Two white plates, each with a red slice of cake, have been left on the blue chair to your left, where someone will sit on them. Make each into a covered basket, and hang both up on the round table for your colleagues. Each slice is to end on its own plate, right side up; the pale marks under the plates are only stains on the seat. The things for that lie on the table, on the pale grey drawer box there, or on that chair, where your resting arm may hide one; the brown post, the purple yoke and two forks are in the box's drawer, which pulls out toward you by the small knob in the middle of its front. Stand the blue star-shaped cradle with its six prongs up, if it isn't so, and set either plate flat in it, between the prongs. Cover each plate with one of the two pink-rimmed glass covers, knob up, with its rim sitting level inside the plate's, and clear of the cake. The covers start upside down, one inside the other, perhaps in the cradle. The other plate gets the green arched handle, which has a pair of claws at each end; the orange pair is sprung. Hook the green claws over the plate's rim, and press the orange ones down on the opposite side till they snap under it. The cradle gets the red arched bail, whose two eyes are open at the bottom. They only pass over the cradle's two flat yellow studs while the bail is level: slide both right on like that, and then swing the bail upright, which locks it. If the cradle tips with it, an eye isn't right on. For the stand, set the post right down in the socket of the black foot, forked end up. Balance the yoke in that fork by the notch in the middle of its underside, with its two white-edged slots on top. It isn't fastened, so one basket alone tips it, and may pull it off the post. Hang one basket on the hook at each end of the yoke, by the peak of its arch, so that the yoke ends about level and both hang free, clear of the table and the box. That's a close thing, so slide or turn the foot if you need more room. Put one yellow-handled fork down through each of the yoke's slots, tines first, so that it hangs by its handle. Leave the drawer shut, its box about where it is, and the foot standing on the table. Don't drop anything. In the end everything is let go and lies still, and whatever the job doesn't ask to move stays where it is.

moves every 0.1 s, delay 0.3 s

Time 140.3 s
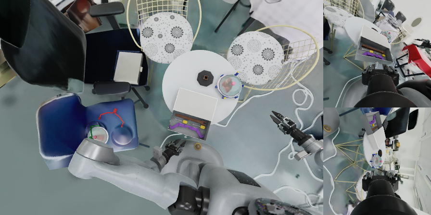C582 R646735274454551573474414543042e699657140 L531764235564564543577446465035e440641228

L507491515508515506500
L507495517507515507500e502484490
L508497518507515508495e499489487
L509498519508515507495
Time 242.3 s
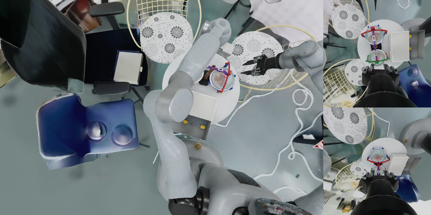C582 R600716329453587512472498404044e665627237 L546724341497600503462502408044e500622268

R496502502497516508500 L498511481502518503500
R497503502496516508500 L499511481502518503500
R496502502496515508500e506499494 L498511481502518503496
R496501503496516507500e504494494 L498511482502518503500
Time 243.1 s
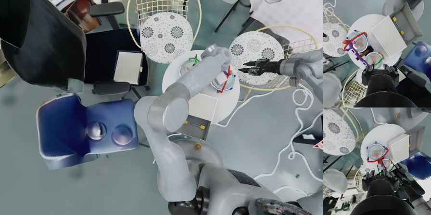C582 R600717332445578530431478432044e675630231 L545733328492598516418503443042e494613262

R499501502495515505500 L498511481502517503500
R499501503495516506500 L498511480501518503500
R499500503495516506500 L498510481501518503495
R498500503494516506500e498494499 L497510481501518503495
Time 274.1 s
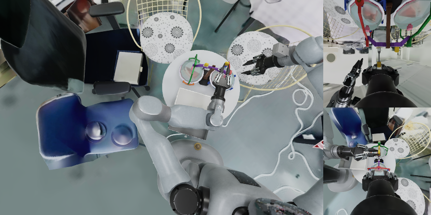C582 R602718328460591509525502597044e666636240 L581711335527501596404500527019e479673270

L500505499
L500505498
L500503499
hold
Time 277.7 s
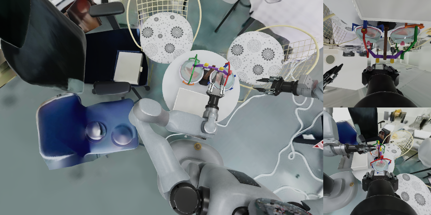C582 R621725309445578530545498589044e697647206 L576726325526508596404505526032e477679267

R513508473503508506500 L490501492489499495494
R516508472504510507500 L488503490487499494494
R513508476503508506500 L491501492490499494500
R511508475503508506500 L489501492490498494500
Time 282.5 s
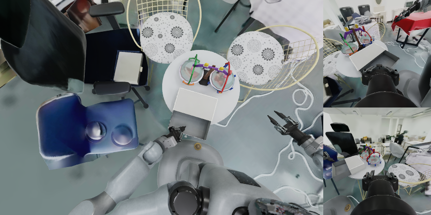C582 R645735274453551573585501553044e699661139 L533756257561567542550508414000e433659170

L499502495497495496500e504502488
L500502494497495496500
L499501496498496497500
L499500498499498498500
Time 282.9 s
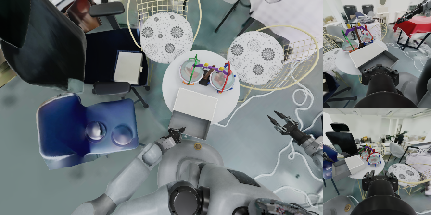C582 R645735274453551573585501553044e699661139 L533756255562566542555502417000e434659167

hold
hold
hold
R499499500 L500501493495494495500
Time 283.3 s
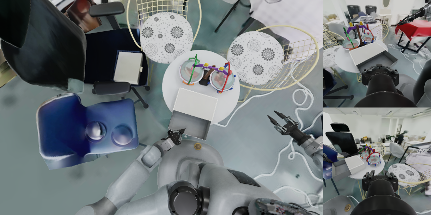C582 R645735274453551573585501553044e699661139 L533757253562565543558498419000e434660165

L500504487491488491500
L499506484491486490500
L498506484491487490500
L498507485491487490500
L498508486491487491500
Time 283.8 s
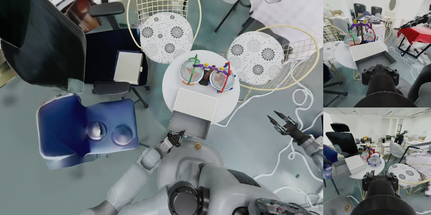C582 R645735274453551573584501553044e699661139 L533758250563563545566486427000e436659161

L499509485491486491500e510504479
L499510486491486491500e511505479
L499510488492487491500
L499508491493490493500
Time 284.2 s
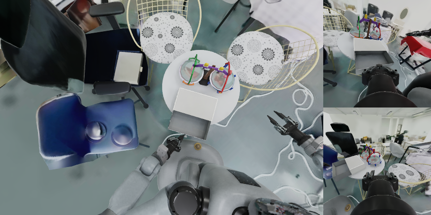C582 R645735273453551572584501554044e699661139 L533761243563560549576467444000e439659153

L499507492494492495500
L500503496497495497500
L499503497498496497500
L499503498498496497500
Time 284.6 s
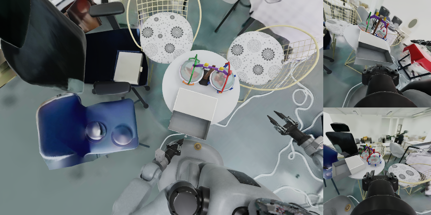C582 R645735273453551572584501554044e699661139 L533764238561559553579452462000e442660147

L499504497497495497500
L500503497497495497500
L500503496497495497500
L500503497498495497500
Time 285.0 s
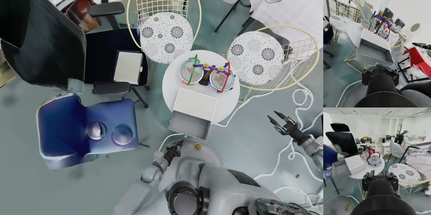C582 R645735274453551572584501553044e699661139 L533766236561558554579447469000e444661145

L500502499499497499500
hold
hold
hold
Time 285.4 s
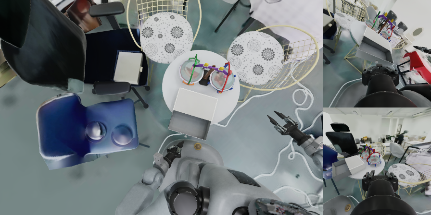C582 R645735274453551572584501553044e699661139 L533767234559558556578443476000e445662143

hold
L505504507
L509508514
L509507515
L508505514
L506503514
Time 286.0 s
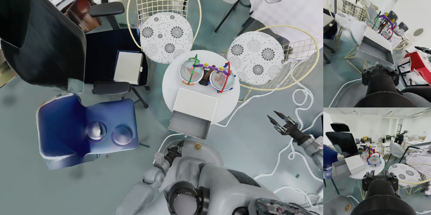C582 R645735274453551572584501553044e699661139 L533768236559558556579443477000e445664143

L505501514
L506501520
L508501527
L508500530
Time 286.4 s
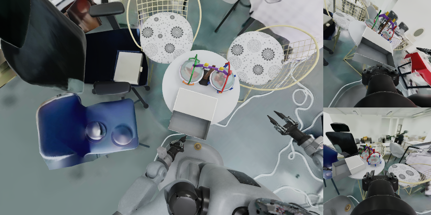C582 R645735274453551572584501553044e699661139 L537770243559558556579443477000e444673147

L508500529
L508501529
L508501528
L505501517
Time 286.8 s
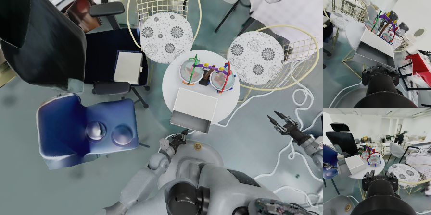C582 R645735274453551572584501553044e699661139 L540770254559558556579442477000e443683153

L504501514
L504502514
L503501516
L502502512
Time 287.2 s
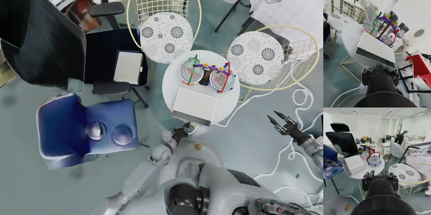C582 R645735274453551572584501553044e699661139 L543769264559558556578442477000e443692159

L501501509
L501501507
L501501507
L500501504
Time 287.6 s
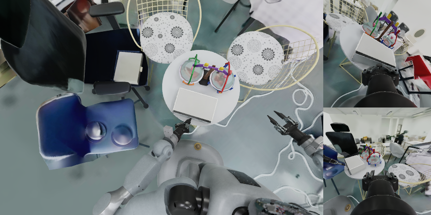C582 R645735274453551572584501553044e699661139 L545769269559558556578442477000e443697163

L500502504
L501502505
L501501506
L500501505
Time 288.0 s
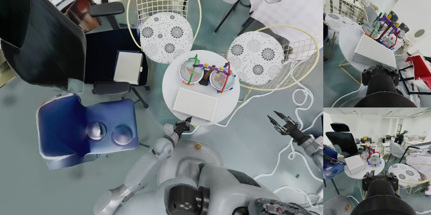C582 R645735274453551572584501553044e699661139 L546769271559558556578443477000e444699165

L499501503
hold
hold
hold
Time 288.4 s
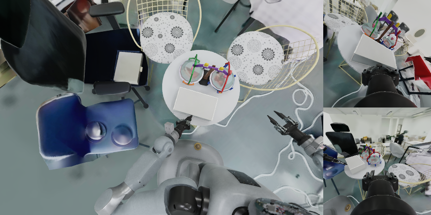C582 R645735274453551572584501553044e699661139 L546770273559558556578443476000e444700166

L496496492500500500514
L494491483500500500506
L492476478500501500532
L489463478501501500528
L488455478501501499540
L488455478501501499540
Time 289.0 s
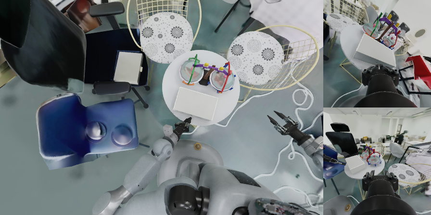C582 R645735274453551572584501553044e699661139 L544767269559559556579443478009e443695162

L494472489501500500532
L500490498501500500516
L501499500500500500505
hold
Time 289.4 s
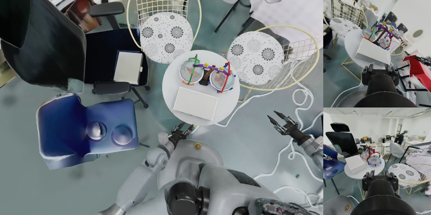C582 R645735274453551572584501553044e699661139 L539752260560558556578442477059e442678151

hold
hold
hold
hold
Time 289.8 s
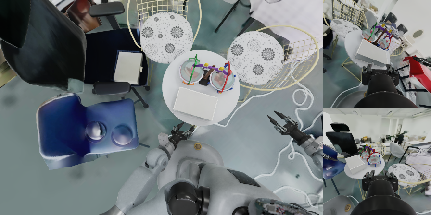C582 R645735274453551572584501553044e699661139 L538751260559558556578442477069e443677150

hold
hold
hold
hold
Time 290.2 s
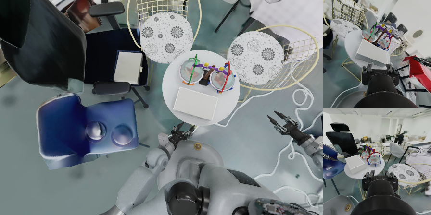C582 R645735274453551572584501553044e699661139 L538751260559558556578442477069e443677150

hold
hold
hold
hold
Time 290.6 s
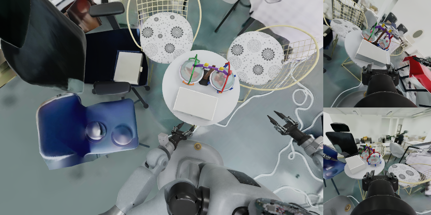C582 R645735274453551572584501553044e699661139 L539751260559558556578442477069e443677150

hold
hold
hold
hold
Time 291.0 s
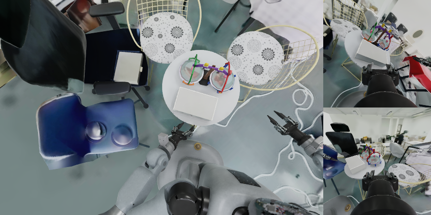C582 R645735274453551572584501553044e699661139 L539751260559558556578442477069e443677150

done
